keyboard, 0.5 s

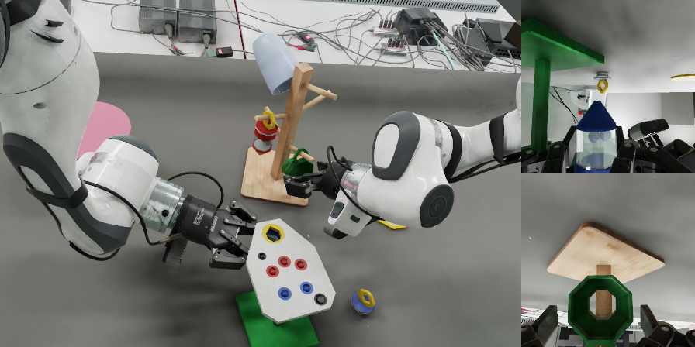R 189 686 604, -42 62 66, -84 1 -54, 85. L 108 672 399, 95 24 -20, 20 3 98, 40. Camera 787, 11 75 65, 99 -14 0

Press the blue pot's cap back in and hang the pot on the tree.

R> d20 r29 s31 L> x40
